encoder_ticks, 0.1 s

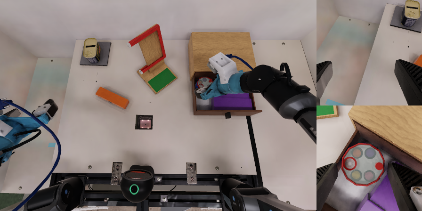R joints 2 95 -58 22 38 -44, 373 -214 64, 35 25 -90, 55 -84 -2, 74. L joints 16 46 -29 0 27 1, 255 366 157, 73 22 -65, 29 -96 0, 93. Camera 142 -26 585, 28 1 -96, 0 -100 -1
2067,3126,1385,2294,2480,1545,74,2226,2575,1720,2049,2359,2056,93

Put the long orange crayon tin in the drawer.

2063,3085,1346,2271,2547,1576,74,2226,2575,1720,2049,2359,2056,93
